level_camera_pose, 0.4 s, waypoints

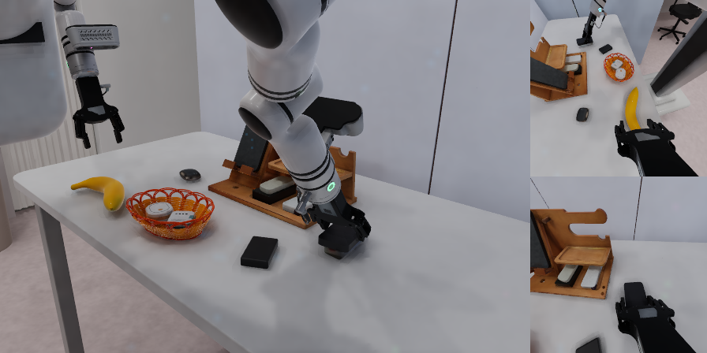R 129 334 639, 36 77 53, 82 1 -57, 60. L -347 253 892, 26 91 -33, -79 0 -61, 61. Camera 371, 0 35 94, 100 0 0
R532584410536577553582501443060 L413563473526591467421500439061

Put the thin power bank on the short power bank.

R531581408537577553582501442062 L413563473526591467422500438062
